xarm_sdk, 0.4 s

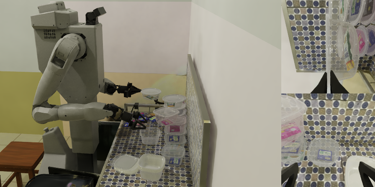R 454 -252 254, 93 0 -37, 1 -100 2, 89. L 375 175 312, 100 1 -4, -4 -1 -100, 5. Camera 599 -1747 996, -11 93 -34, 99 11 0
right.set_servo_cartesian([453.9, -252.4, 254.0, 177.1, -68.6, 3.1])
right.set_gripper_position(841)
left.set_servo_cartesian([375.3, 175.0, 311.8, -92.1, -0.3, -89.6])
left.set_gripper_position(44)

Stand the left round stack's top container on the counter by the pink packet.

right.set_servo_cartesian([454.1, -253.4, 256.2, 177.1, -68.6, 3.1])
left.set_servo_cartesian([357.3, 168.4, 255.1, -92.8, -0.1, -89.0])
left.set_gripper_position(0)
